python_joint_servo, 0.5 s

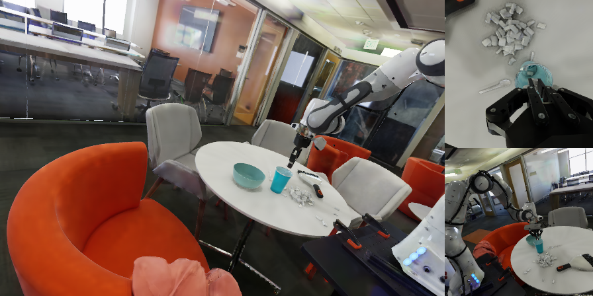R joints -12 32 7 -119 -10 151 -29, 585 -40 159, 0 -3 -100, -51 86 -3, 13. Camera -75 892 558, 75 -56 -37, -48 -83 30
arm.servo_j([-0.202, 0.564, 0.129, -2.072, -0.176, 2.642, -0.498])
arm.gripper.move(0.013)

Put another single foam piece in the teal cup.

arm.servo_j([-0.196, 0.725, 0.131, -1.979, -0.170, 2.695, -0.493])
arm.gripper.move(0.000)
